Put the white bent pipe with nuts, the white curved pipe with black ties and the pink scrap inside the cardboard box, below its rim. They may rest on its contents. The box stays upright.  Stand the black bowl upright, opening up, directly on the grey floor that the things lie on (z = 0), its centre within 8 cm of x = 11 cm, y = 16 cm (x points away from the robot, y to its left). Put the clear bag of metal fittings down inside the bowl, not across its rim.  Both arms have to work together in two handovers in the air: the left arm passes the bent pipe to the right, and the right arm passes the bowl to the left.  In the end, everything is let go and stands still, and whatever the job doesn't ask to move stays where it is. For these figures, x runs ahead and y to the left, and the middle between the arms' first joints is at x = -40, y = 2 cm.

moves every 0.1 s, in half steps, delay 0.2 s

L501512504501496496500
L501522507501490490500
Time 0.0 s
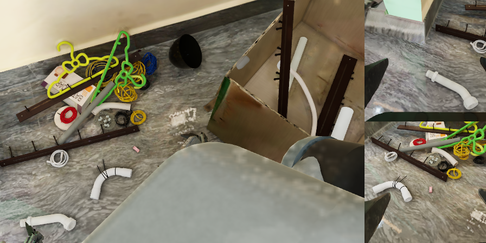C569 R488749325433558545558504581102e610671247 L393747272450558564579500562102e480693149

L503542514501482482500
Re510496518 L504554521503478477500e502526544
Re512496523 L507562524504476473500e493526547
L507566524503476475500
L506562525501474473500
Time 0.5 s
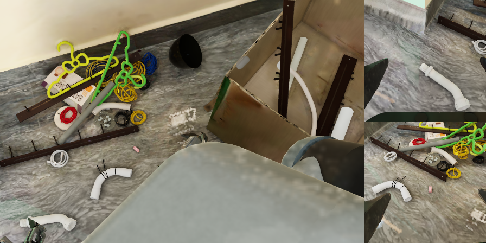C569 R488749325433559545558504581102e611671248 L393757275450565557567487573102e482697158

L506560523500474472500e498526562
R490516504499502499500 L497552520498474473495e484524557
R485532507499502496500 L499548518494476475495
R477550512496502493500e476542527 L502540521493476473491
R473558513494504492500e469548531 L496534518491476472493e485520578
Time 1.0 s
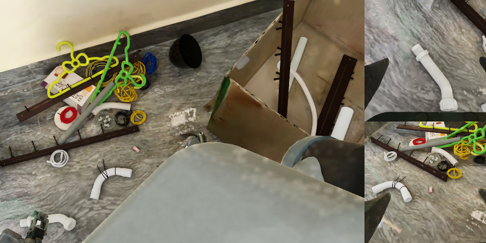C569 R486752326433559545558503581102e609674250 L395772280456577545544475586098e482704173

R469560514494504492489 L492528514490476473489e470516574
R470562513493504490489 L487522513486478475492
R472562514494504489481 L493518516484478473486
R470560516494504489487 L487510513483480475490
R470560513493504487478e459542544 L489508511483482475485e433502563
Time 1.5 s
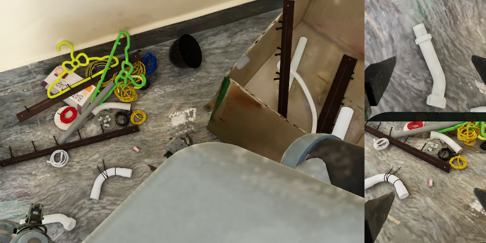C569 R479766329440567544561503579089e600686256 L395779282469591527517477596083e478707193

R470560516493504487484e461540551 L489508511483482475489e433498566
R472556514494502489473 L487508510483482478484
R477548512496504490481 L489506509486486480489
R483540509496504490488 L494506509491488483493e449490534
R490524504497502494500e492510543 L493504501494492492500e453494505
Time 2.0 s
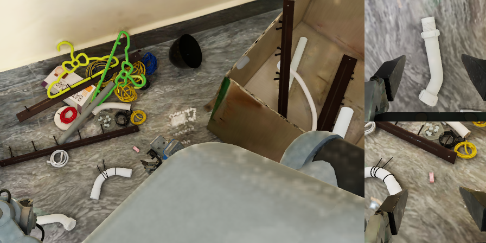C569 R472780332448575542564501577055e590695263 L394781284487599510499490600061e464707208

R494518506499502496482e501506551 L493504499493494493491
R494520506500498494483 L497504503494496492491
R492520503497500494488 L497502506494494492494e458492506
R497518506 L497502503496494493500e452492495
R496516504499502496500e496504533 L493502499493498496500
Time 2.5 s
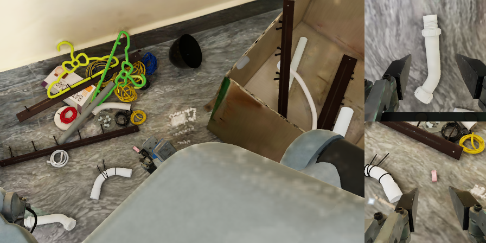C569 R469785333452578541565500576037e586698270 L393782285496600505491495599051e455705212

R499518504e498502540 L497502500494498494500
R496516507499500496500 L500502503496496493500e462490499
R499514504 L500502503497496494500e456490488
R501508504 L493500496
R504504501e503498517 L499500499
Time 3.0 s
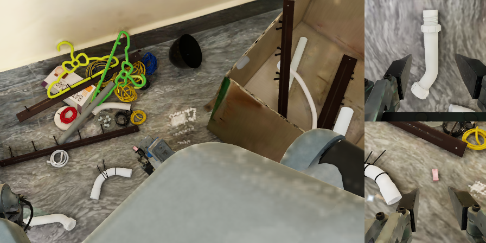C569 R467788334454579540566500575036e584699274 L392783285501600501488499599051e448704212

R506504500e504498516
R504502501
R504502501
R504502501
hold
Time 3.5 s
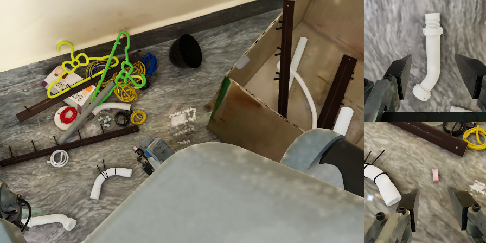C569 R468788334454580540566500575036e583699276 L392783285500600500488500599051e445703211

hold
hold
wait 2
R493512510500500500495
R487524519500500500495
R482532524500498500492 L500518503500500500495e472492483
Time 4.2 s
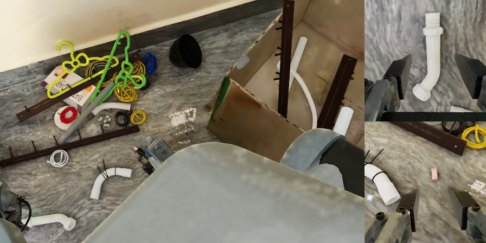C569 R468789335455580540566500575035e583699277 L392783285501600500488500599051e444703211

R479536521500498500495e474508538 L500536503500502500495e462490482
R480534520e475508537 L499552496497504503491
R483532517 L503558500499504501494
R485528513 L506552500499502499495e472488497
R482526510 L504544499e466486495
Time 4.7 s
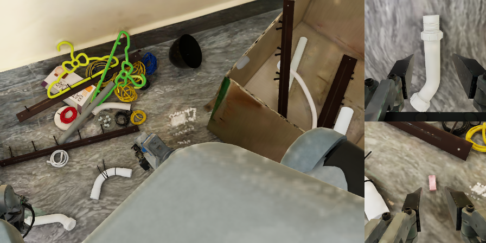C569 R464797340455580540566499575028e578701283 L392792286500600500489500599043e439701209

R489514506 L494536494
R494506500e497498520 L500536497
R499502496500500500472e502496518 L501522499500500500460
R500502497500498500472 L503508500500500500460e489494497
R499502496499500499482 L501500504500502500471e489496497
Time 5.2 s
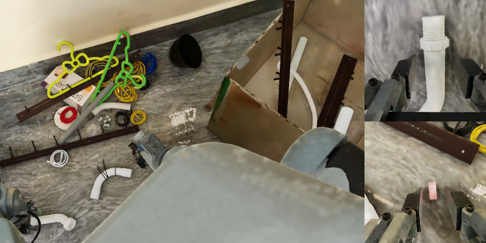C569 R462800342455579540566499575019e574702286 L392800285500600500489500599030e435699210

R500502500500500500493 L499500501500502500479
R499500499500500500493 L500500503500500500479
R501500499500500500493 L501500501500500500479
R501482499 L503482503
R500466500 L501464501
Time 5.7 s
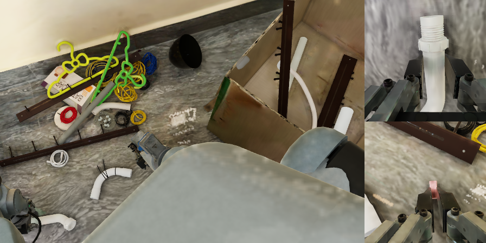C569 R461800342455580540566500575008e575702287 L392800285500600500490500599023e434699209

R497436500 L497438503
R496418501 L494422503e471490469
R494424503 L497428506e464486471
R494438503e521486524 L493442504
R499466501e514490525 L500468506
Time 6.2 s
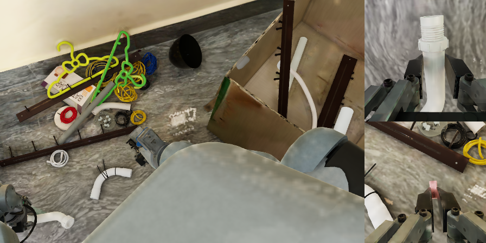C569 R462787341455580540566499575008e579700287 L392787285501600499489501599023e432698206

R494484500 L500488503
R494494497
R497496500
R499496501
hold
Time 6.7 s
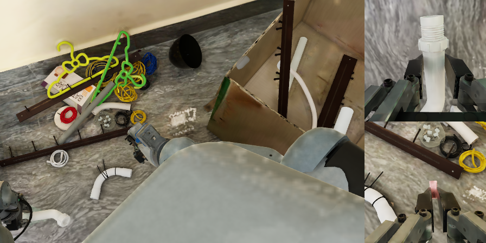C569 R462783341455580540566499575008e581699289 L393783286500600500490500599023e430697203

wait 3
R516486501497506503493 L513484507507504501490
R533470501497512506493 L526468514511508503490
R561448504494518509493 L544444524521516504490
R578432501492524511493e578456486 L556426532527520504490e489492431
R586418509494526511493e586446492 L561416535531522505490e481486428
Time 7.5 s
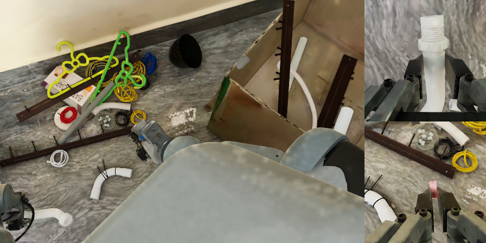C569 R467778342455579541571504570008e587696287 L397777288499600507495493600023e430697198

R585414508496522510493 L563414536530522507490
R584410509494520509493 L571416536530522504490
R585410516496518507493 L570416537530522504490
R581406520497516506493e574422505 L564416535530522507490e488484452
R582408522497514503493e574412516 L564414535531522505490e484480456
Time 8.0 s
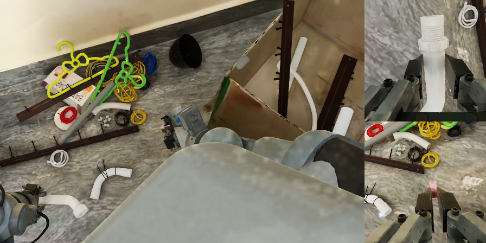C569 R488757345457578546583514554008e606682283 L412757296499595532514468594023e429696184

R575404526500508500493 L567416532528524505490
R575404529501506499493 L570416532528522505490
R575404532501506499493 L568416533530522504490
R575404532e555390504 L567416532530522504490
R574416533503504497493e548390502 L564416532528522505490
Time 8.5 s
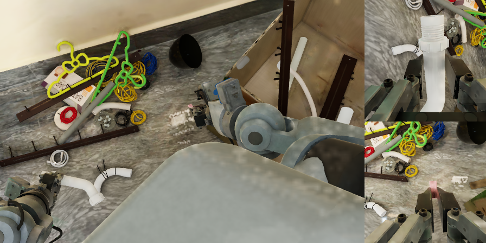C569 R507734351460579547587516546008e621662282 L428736305503583556532446578023e428693175

R575432532503506494493 L565416530528522505490
R565458522499508496493 L558426526527518504490
R555472521499508499493e517440483 L551438522523516503490
R531488511e516440513 L530466512511510503490e486490494
R535496510499506496493 L528468514511510503490e482488499
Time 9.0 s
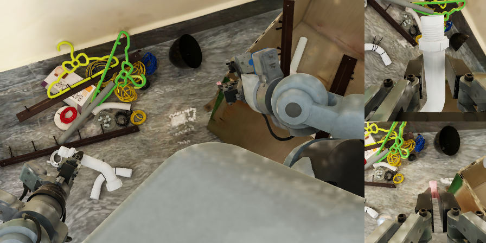C569 R523719357464579549590516541008e629644278 L442717313511568573546432557023e428692171

R543498508497508497493 L537454519517512503490
R555500515497512497493e508460480 L550446524520516503490
R557506514496512499493e508452489 L553448523521516504490
R564516515494514497493 L557454528521516504490
R571522516494516497493 L563458528520518503490e486496514
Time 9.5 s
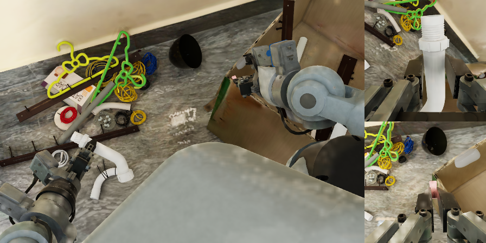C569 R532718360468581550593515535008e631635275 L451706318517557580553426541023e426691172

R574532516493518499493e504474484 L565468528517518503490e483496520
R572538515493520499493e503474494 L561476529518516504490
R572544515493520496493 L567484532517516503490
R568544513493518499493 L570494532516516504490
R568546513493518499493 L570498532516516504490e496506533
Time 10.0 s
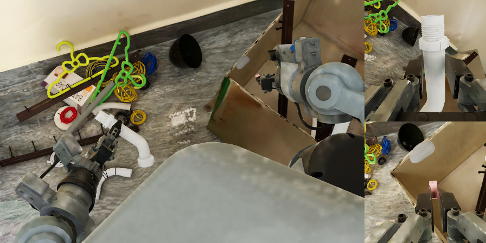C569 R548725363476584549597516520008e631630272 L467698325528544585560423520023e426692176

R568546516493518499493 L571502530514516503490e493504535
R564546518494516497493 L568504533513516504490
R562548519496516499493 L570502532514516503490
R560550519496516499493 L567502532514516503490
R558550521494516497493 L567504532513516504490
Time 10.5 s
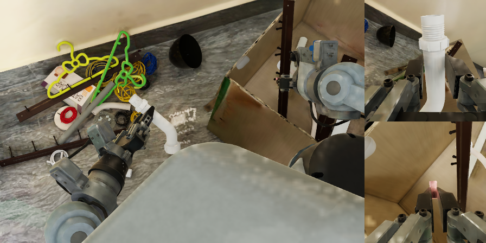C569 R563736367484586548599516505008e631631272 L484697333538533586564423501023e427695184

R557550522494514497493 L568504533513514504490
R557552525496514499493 L568504533514514503490
R557554525496512499493 L570504532514516503490e505506549
R554554525497512497493 L567506532513516504490
R554554525497512497493 L567504532514516506490
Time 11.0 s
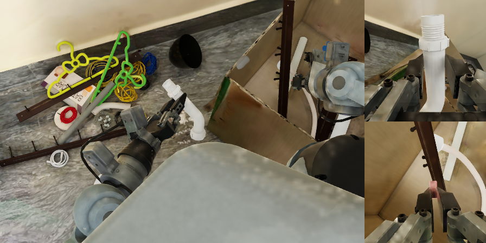C569 R576749372490589545599515493008e631636276 L501697341549523584565426482023e430697195

R551554525496512499493 L567504532516516504490
R553554526496512499493 L565506533514514503490
R553552526497512497493 L565506533513514504490
R554554525496512496493 L558504529511514506490
R553554523496512496493 L550504526510512504490
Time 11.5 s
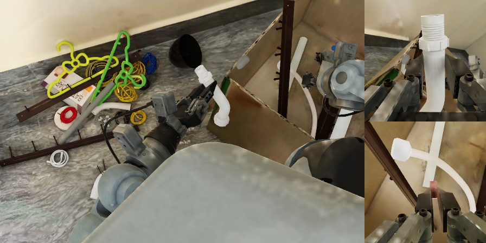C569 R588761378496590543598513483008e629641282 L518696349559514579564432464023e432698207

R553554526497512497493 L527506515506506503490
R554554525496512499493 L511506506
R554554525496512499493
R554554525497512497493 Le483490509
R553554523497512497493 Le482488510
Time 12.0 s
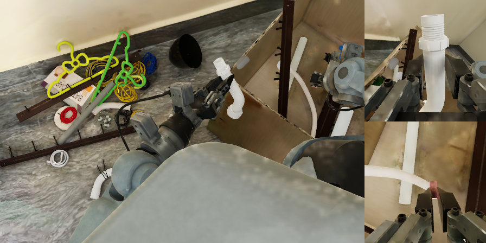C569 R600774385502591540596510473008e626649289 L524697352563512577564435458023e434698214

R553554523496512499493
R545552522496510499493
R538548518497508497493
R528540514499506499493e479536513
R517522508 Le485490507
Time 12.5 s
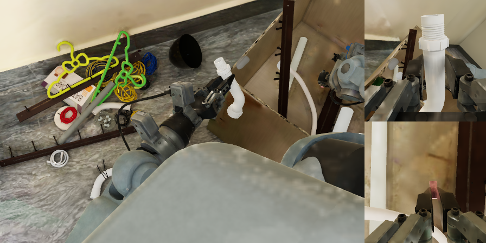C569 R610787390506593537593508464008e622657294 L524697352563512577564436458023e432697215

R510520504 Le483488509
R506524503
R506526500
R507524499499502499493
R507520499
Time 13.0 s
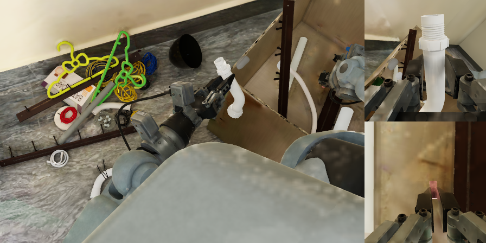C569 R612792392507593537593508463008e618662297 L524697352563511577564436458023e430696216

R504518499
R504518499 Le485490507
R504518499 Le483488509
R504510499500502500517
R504504496500502500517
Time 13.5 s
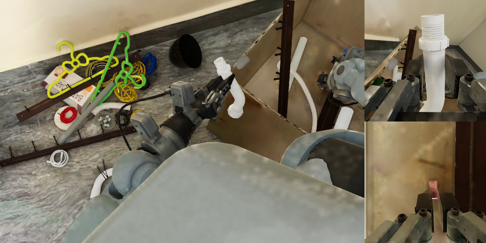C569 R613796393508593537593507463008e616664298 L524697352563511577564436458023e429695217

R504502496500500500514
hold
R503502497
R503502497
hold
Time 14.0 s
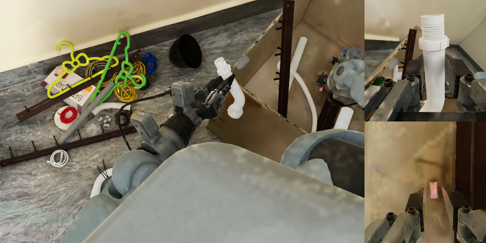C569 R613796393507593537592508463023e617664297 L525697352563511577563435458023e428694217

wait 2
R500480494
R497458492
R477428483507490501500
R457406478514482503500
R442402462518474504509
R430404457526470505508
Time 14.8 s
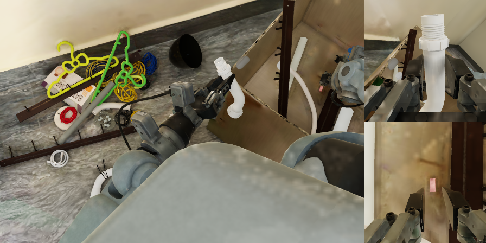C569 R610784389506591542594509467023e622656291 L524697352563511577564435458023e428694217

R427408451526470505511e530438415
R427408448523470505507
R426404456524470507509
R427406454526470505506
R429410450524470504508
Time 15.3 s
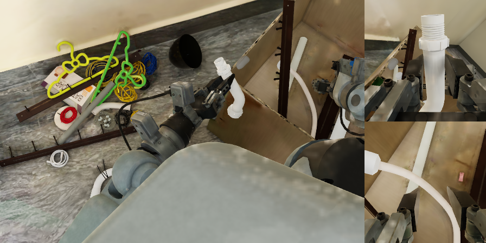C569 R594761379489579561598517496037e629640273 L524697352563511577564435458023e428694217

R426412450524472504505
R424414448524474504506e496456435
R423418444523474503500e492460436
R422420443523474503500
R420422441523474503500
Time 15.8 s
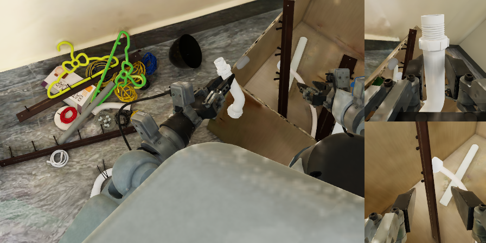C569 R577739367471563572596516524046e630627258 L524697352563511577564435458023e428694217

R419430437521476501500
R419432434521478501500
R414434433521480501500e478482437
R417436433520480500500e474486430
R416434434521480501500
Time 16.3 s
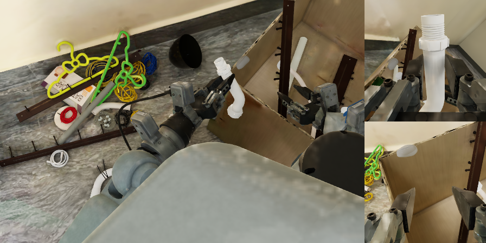C569 R558721352455548575588508547047e627618245 L524697352563511577564435458023e428694217

R417432436521480501500
R417436436520480500500
R419434437520480500500
R452460464513490501500
R483486489
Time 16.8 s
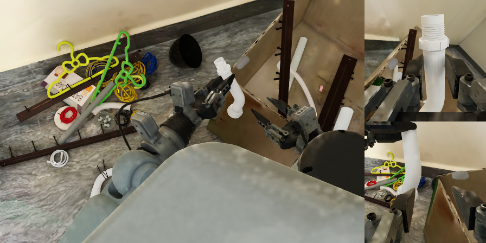C569 R537705336441534573577495564047e622614233 L524697352563511577564435458023e428694217

hold
hold
R499496501
R499496501
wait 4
R493504513
R486510523
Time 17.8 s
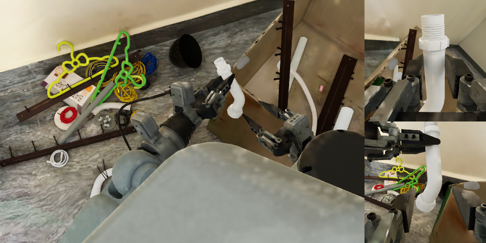C569 R535703334440532573576495564047e620614231 L524697352563511577564435458023e428694217

R478512531
R479512533e522538538
R482512530e520532539
R489510514
R492510511
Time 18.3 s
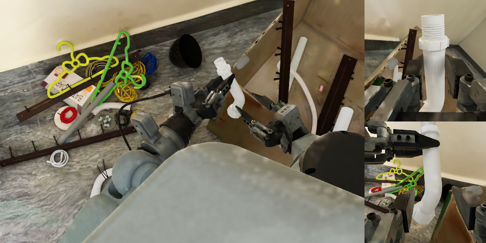C569 R531705341440532574577495564047e623621235 L524697352563511577564435458023e428694217

R490510513
R490508513
R492508511
R492510511
R492510511
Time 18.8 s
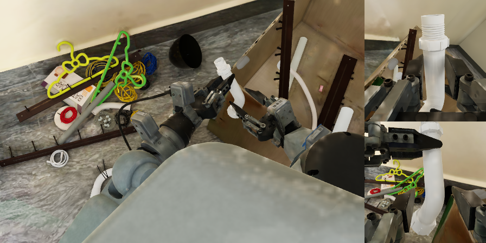C569 R529706344440532574577495564047e624626239 L524697352563511577564435458023e428694217

R493508510
R497506506499500499460
R500506503499500499460
R500504500499500499464
R499502501500500500478
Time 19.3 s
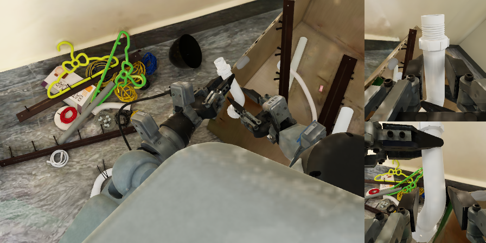C569 R527707346441532574577495564023e625629240 L524697352563511577564435458023e428694217

R500502500500500500478
R500502500500498500478
hold
hold
hold
hold
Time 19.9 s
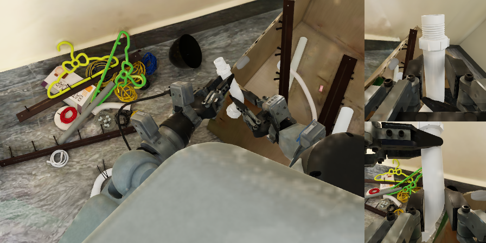C569 R527708346440532573576495564023e625629241 L524697352563512577564435458023e428694217

L499498499500500500529
L499498499500500500529
L499500499500500500524
L499500499500500500508
L486498483
L474496469
R509492517497506500490 L460494458
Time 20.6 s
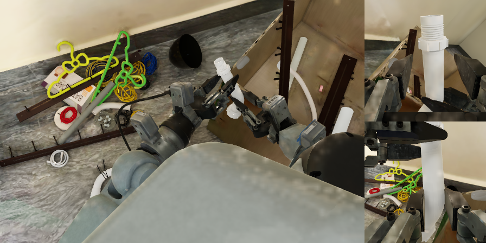C569 R527708346440533573576495565023e625629241 L523697351563512577564436458050e426694215

R519484535494512503490 L456492451499498499500
R527476549494516503490 L447498454496492499500
R535476556493518501490 L446502458493488499500
R539480558493518501490 L442508468491482497500
R540484556493518501490 L438514475490478499500
